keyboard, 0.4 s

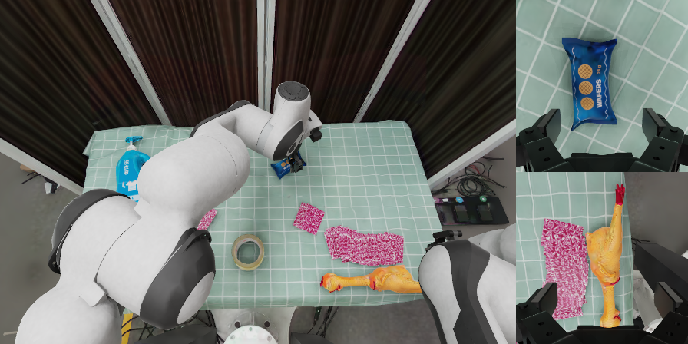R 378 651 62, 0 100 0, -3 0 -100, 85. L 79 804 422, 3 100 0, 45 -2 -89, 72. Camera 890, -2 90 43, 100 2 0

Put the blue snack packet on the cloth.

L> d8 f1 w6
